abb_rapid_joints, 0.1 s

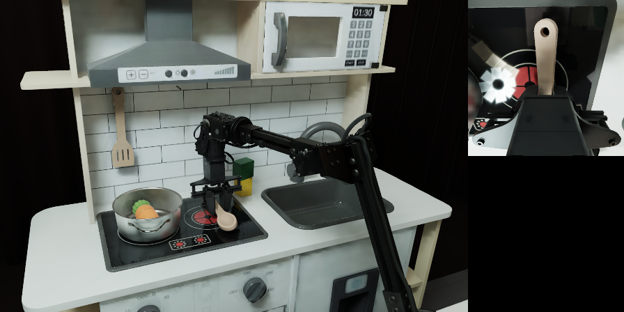R joints 13 28 -25 2 95 17, 375 96 141, -14 0 -99, -6 -100 1, 16. Camera -228 362 497, 84 -41 -36, -43 -90 2
MoveAbsJ [13.4,27.9,-24.5,2.0,94.6,16.9], vmax, fine, tool0;
g_MoveTo 16.0;

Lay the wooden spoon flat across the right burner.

MoveAbsJ [13.0,28.0,-23.8,2.3,94.1,16.8], vmax, fine, tool0;
g_MoveTo 33.6;
